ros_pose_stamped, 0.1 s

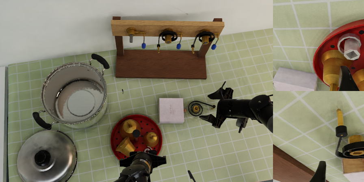R 321 -221 65, 33 46 -83, -83 56 -2, 77. L 190 28 74, 36 -21 -91, 11 98 -18, 32. Camera 95 74 987, 33 -5 -94, -15 -99 0
right_pose: {position: {x: 0.3206, y: -0.2205, z: 0.0649}, orientation: {x: -0.453, y: 0.841, z: 0.130, w: 0.265}}
right_gripper: {position: 0.0775}
left_pose: {position: {x: 0.1905, y: 0.0283, z: 0.0739}, orientation: {x: 0.037, y: 0.976, z: -0.099, w: 0.189}}
left_gripper: {position: 0.0325}

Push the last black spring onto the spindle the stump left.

right_pose: {position: {x: 0.3204, y: -0.2179, z: 0.0636}, orientation: {x: -0.455, y: 0.840, z: 0.132, w: 0.265}}
right_gripper: {position: 0.0770}
left_pose: {position: {x: 0.1905, y: 0.0284, z: 0.0737}, orientation: {x: 0.037, y: 0.976, z: -0.099, w: 0.189}}
left_gripper: {position: 0.0329}
